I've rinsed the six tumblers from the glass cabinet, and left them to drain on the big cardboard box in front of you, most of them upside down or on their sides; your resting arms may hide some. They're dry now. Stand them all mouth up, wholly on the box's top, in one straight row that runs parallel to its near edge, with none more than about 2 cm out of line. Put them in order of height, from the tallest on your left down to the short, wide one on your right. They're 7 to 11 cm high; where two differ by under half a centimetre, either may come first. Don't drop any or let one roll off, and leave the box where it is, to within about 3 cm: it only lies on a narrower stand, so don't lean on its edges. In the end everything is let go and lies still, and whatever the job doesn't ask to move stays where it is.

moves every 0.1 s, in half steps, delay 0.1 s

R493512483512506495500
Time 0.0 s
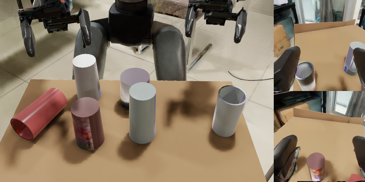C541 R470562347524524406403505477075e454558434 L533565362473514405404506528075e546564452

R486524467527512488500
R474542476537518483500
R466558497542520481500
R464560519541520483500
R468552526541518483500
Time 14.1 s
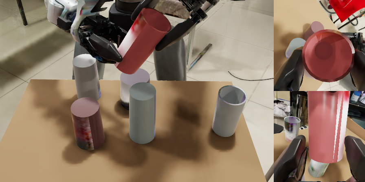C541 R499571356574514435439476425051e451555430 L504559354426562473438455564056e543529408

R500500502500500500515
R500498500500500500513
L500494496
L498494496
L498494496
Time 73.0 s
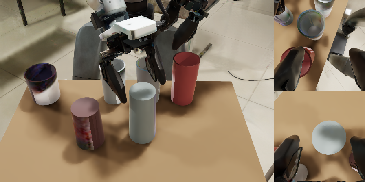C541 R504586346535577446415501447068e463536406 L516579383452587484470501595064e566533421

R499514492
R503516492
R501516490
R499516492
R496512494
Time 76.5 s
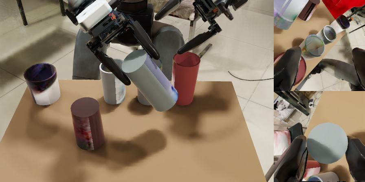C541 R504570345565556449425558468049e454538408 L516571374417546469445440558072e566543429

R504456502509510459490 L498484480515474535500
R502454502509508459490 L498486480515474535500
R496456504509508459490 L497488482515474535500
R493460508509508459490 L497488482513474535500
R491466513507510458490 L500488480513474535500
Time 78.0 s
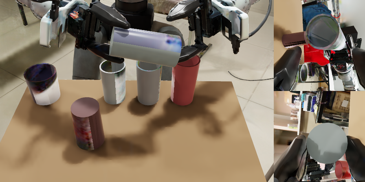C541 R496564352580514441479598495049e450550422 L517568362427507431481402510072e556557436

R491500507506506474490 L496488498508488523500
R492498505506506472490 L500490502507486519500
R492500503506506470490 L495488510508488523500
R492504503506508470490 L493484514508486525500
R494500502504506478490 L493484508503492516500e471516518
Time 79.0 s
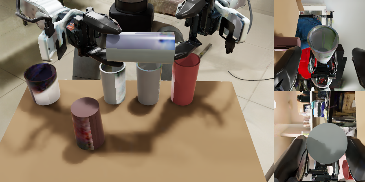C541 R494567353578502437498600501049e451552424 L518566362438500421500400500072e548562441

R500492500 L488498505
R500494500 L490498503
R500496500 L496498502
hold
hold
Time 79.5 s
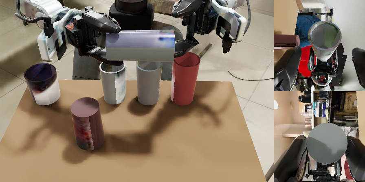C541 R494566353578501437499600502049e451552424 L517566363437500423500400500072e547562440

hold
L489500487
L480500476
L474504470502500502500
L480510474
L484510479
L487508483e481498485
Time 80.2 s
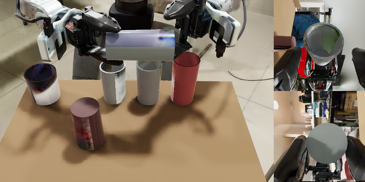C541 R494566353578501437500600501049e451552424 L512565358436498423502400501072e545561436

L487506485e481498487
L491506487
L495506486
L491504485
L493504489
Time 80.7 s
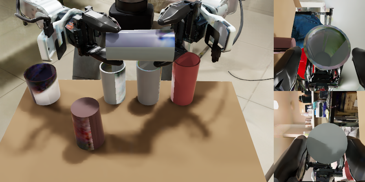C541 R494566353578501437500600501049e451552424 L510565355436499423502400500072e543561434

L494506496
L496504498
L496502498
L496500498
hold
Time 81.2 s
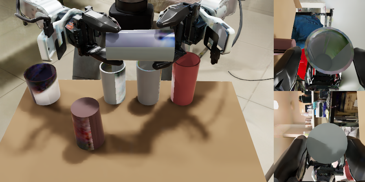C541 R494566353578501437500600501049e451552424 L510566355436499423502400500072e542560433

hold
hold
L498502500500500500460
L500502500500500500460
L500500500500500500460
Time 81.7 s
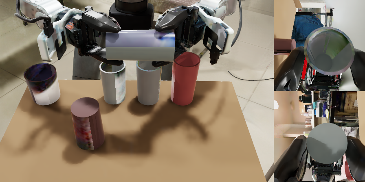C541 R494566353578501437499600501049e451552424 L509566354436499423501400500053e542560433

L500500500500500502460
L500500500500500502460
L500500500500500500460
hold
hold
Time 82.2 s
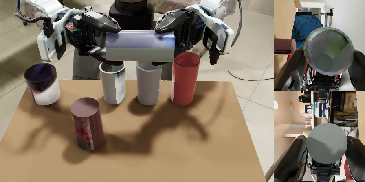C541 R494566353578501437499600502049e451552423 L509566354436499423502400500053e542560432

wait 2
R500498500498500498524
R500498500500500498524
R500500500500500500520
R500510502
R500508502
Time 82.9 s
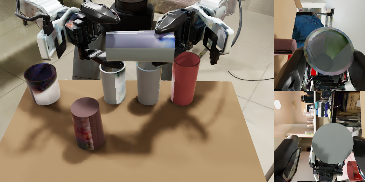C541 R494565353578499437501600500071e451552424 L509566354436500423501400500053e542560432

R500506502
R500504500
R483502513
R466502526
R462498531499500510500
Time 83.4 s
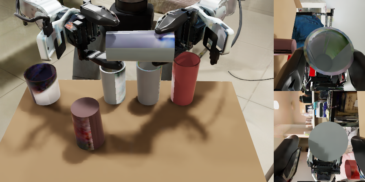C541 R491567356577501437500600502071e450553426 L509566354436499423501400500053e542560432

R466492527497498518500
R474490522494498526500 L504480494497502486490
R475492518496498528500e492506521 L509462487492506471490
R477496514496498530500e499506516 L511446483489510461490
R473500512495498534500 L516442479487510459490
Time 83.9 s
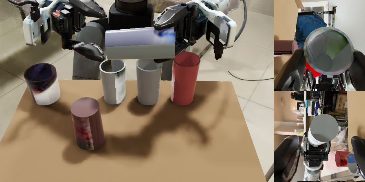C541 R486565360577513438484599500071e445554431 L510561353434506425488401503053e544558430

R472508504497498536500 L515444483489510459490
R472508496497500536500 L519446485489510459490
R481510485497500534500 L529452492489512459490
R488508477497500534500 L538458499489510459490
R492512473497498534500 L548468508491510459490
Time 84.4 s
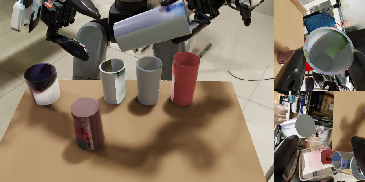C541 R481566359573530438460592497071e444552430 L515551350432521430458410514053e551551424

R494516475499498536500 L551474512489510459490
R494520475499500536500 L557482516489510459490
R492520475499500536500 L557488518489510459490
R490522475499500536500 L559494520489510459490
R488522475499500536500 L559496520487510459490
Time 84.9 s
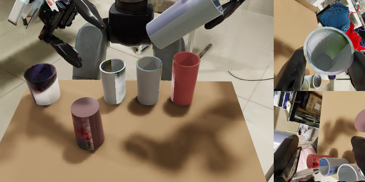C541 R481568354565545439439579494071e444549424 L526548355434537434435428525053e561544423

R490524475499502536500 L558504522487508459490
R488524475499502536500 L556508522485508457490
R488522475499502536500 L554516524485508457490
R488524475499500536500 L552524524487508457490
R486524475499500536500 L547530522485506459490
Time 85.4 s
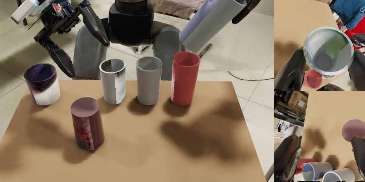C541 R481571349552559439422562492071e445546419 L536553362442551437419454537053e569539429

R484526477499500536500 L543534519483506459490
R484526477499502536500 L535536517483506457490
R484526477497502536500 L531536512481506456490
R485528481497502536500 L527538508481506456490
R485530487497500536500 L528540506481506456490
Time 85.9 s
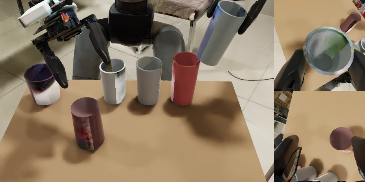C541 R480576344537569438409541491071e448543414 L540564368452562438414482548053e573540436

R486526493497500534500 L526550506484502467490
R488522499498500532500 L531578514494498475490
R490516501498500526500 L539596519504492480490
R494510504496500524500 L538608525513490483490
R492508505496500522500 L540622531525488486490
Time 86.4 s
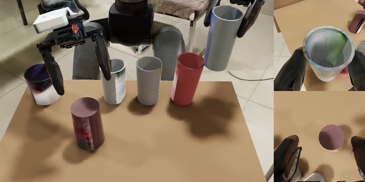C541 R478581345523575438403522490071e450543414 L539564365454549426416504554053e573543441

R496506506496498520500 L539632541533488486490
R492506505497500518500 L530634550539492489490
R494506504497500514500 L510620557540500497490
R494504504497500514500 L516530501
R494504502497500514500 L526500478488494495490
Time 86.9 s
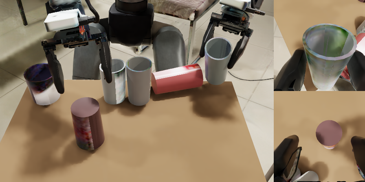C541 R478582346516576437401512489071e451544414 L542586373459565436415497552052e571547444

R496504504499500514500 L521510488494494496490
R494506504499500514500 L521510488494494496490
R494506504499500514500 L523512490496494494490
R494504504497500514500 L523512490496494494490
R494502502497500510500 L523506492496494494490
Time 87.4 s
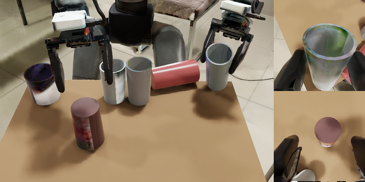C541 R478583348511577437401505489071e452545415 L542590372459565436415497552052e570548444

R494500500497500508500 L521500490494494496490
R494500498 L521496490494494496490
R494500498 L521496490494494496490
R494498498 L521494492496494496490
R494498498 L521494492496494496490
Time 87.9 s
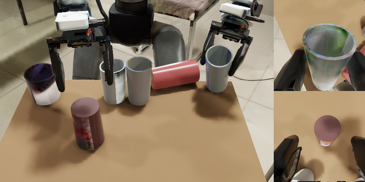C541 R478583348509577437401502489071e452545415 L542590372459564435414498552052e570548444

R496498498 L519494493496494496490
R496500498 L517496493
L510498497
L504498498
hold
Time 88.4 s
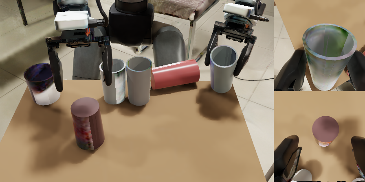C541 R477583348508577436401501489071e452545415 L544590371462564434413500550052e570548445

hold
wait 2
L498500500489502507490
L498502498479500512490
L500502496471500516490
L496500494469500518490
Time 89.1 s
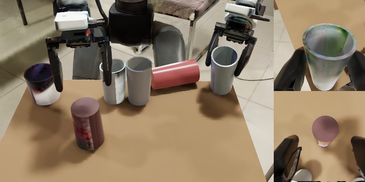C541 R477584348508577436401501489071e452545415 L544591371459556428413499549052e569550447

L499498492467500518490
L496498494469500518490
L498500496469502516490
L498502500469502516490
L498502502479502510490
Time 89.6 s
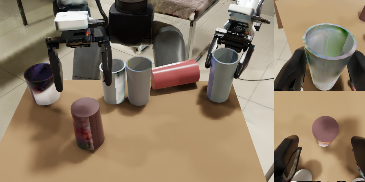C541 R477583348508577436401501489071e452545415 L544590370453532417413500549052e565555450

L500502504490500505490
L498502504
L494504504
L494506504
L494506504
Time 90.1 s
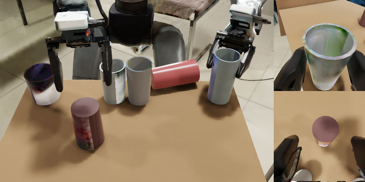C541 R477583348508577436401501489071e452545415 L544590370453527416413501549052e563556449

L494506504
L494504502
L496502502
hold
hold
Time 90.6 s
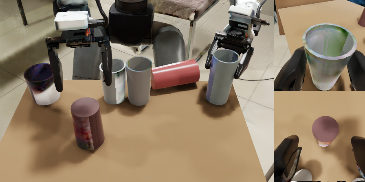C541 R477583348508577436401501489071e452545415 L544591370453527416413500549052e562557449

hold
hold
L500500500500500500514
L500500500502500500510
L500500500502500500508
hold
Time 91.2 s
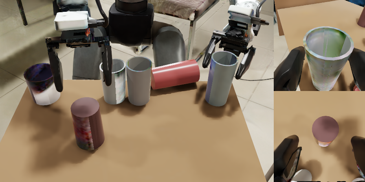C541 R477583348508577436401501489071e452545415 L543590370452527416413500550062e562557450

L502504500
hold
L511478513
L516452527502498502500
L516442525507488513500
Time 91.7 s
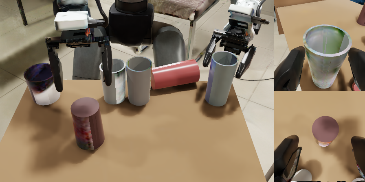C541 R477583348508577436401501489071e452545415 L546589373453530417413500549062e564555452

L507446513512478523500
L506456506520472528500
L507460509522472528500
L507462509522472528500
L508462507522472528500
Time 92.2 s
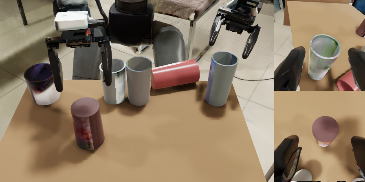C541 R477583348508577436401501489071e452545415 L547579376465535413407477529062e569550459

L506462502522470528500
L502462500524470528500
L494466498524472528500
L488470495524472528500
L482474501522472528500
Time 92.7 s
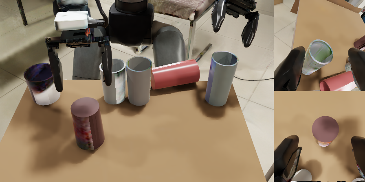C541 R477583348508577436401501489071e452545415 L547573376475543413409458505062e569550460

L475482508524472528500
L473488514522472528500
L471490516522472528500
L472496520522472528500
L472496520522472528500
